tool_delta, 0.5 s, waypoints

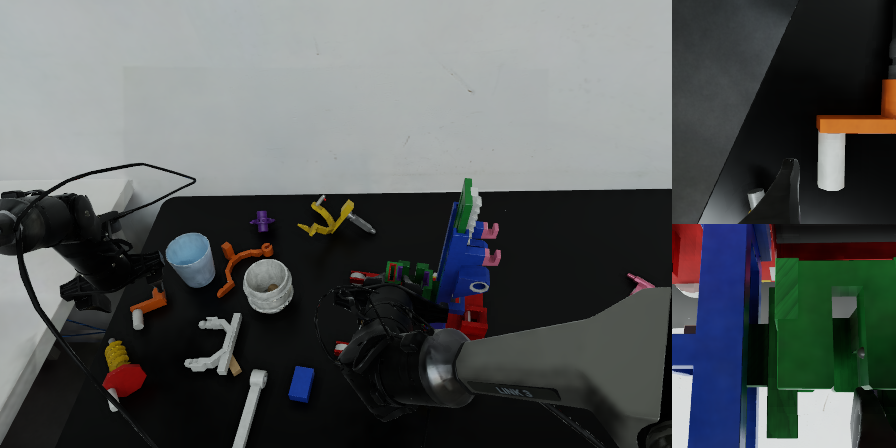R 59 501 344, 16 53 83, -98 -1 20, 23. L -357 562 382, -3 98 17, 92 -4 40, 78. Camera 635, -3 73 68, 100 4 0

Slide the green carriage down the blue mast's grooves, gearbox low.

R516499508501499501477 L501501500500500500501
